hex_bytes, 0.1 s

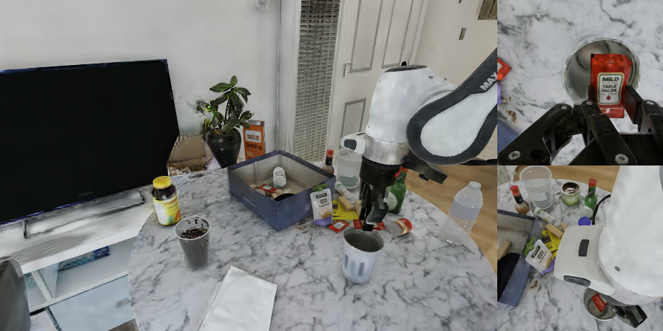R 268 411 512, -3 100 1, -15 0 -99, 33. Camera 587, -1 45 89, 100 2 0

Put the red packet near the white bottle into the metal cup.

7E880281F8037FC7F1FFC
